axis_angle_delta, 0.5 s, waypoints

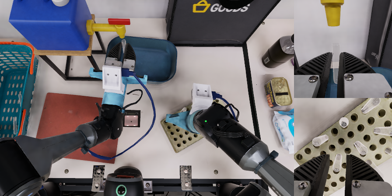R 221 -163 211, 19 -1 -98, -11 -99 -1, 24. L 426 46 300, 99 -14 -2, -14 -99 -2, 9. Camera 112 -23 849, 28 0 -96, 0 -100 0

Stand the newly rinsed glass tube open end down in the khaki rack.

right position: -0.1 0.5 5.3; rotation: 0.12 -0.66 0.74 6.8; gripper: 3.0
left position: 0.0 -0.1 0.5; rotation: -0.98 -0.21 0.04 1.5; gripper: 0.0
